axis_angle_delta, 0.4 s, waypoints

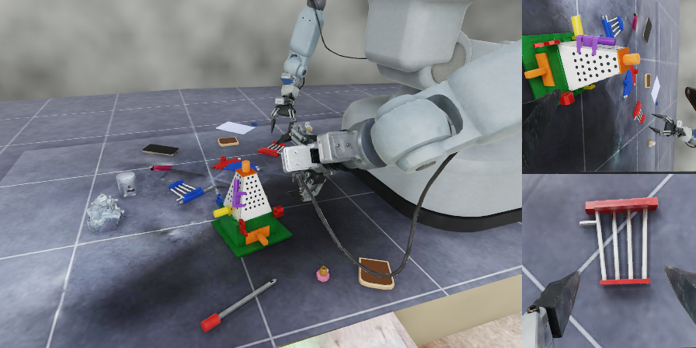R 144 -496 64, 38 39 -84, 70 -71 -1, 75. L 413 183 269, 31 -79 -52, -2 -56 83, 101. Camera 642 747 584, -28 -83 -48, -95 31 0

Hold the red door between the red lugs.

right position: -0.9 -1.3 -1.2; rotation: -0.70 0.19 -0.69 2.1; gripper: 7.4
left position: -1.0 4.1 0.1; rotation: 0.06 -0.90 -0.43 25.8; gripper: 10.1
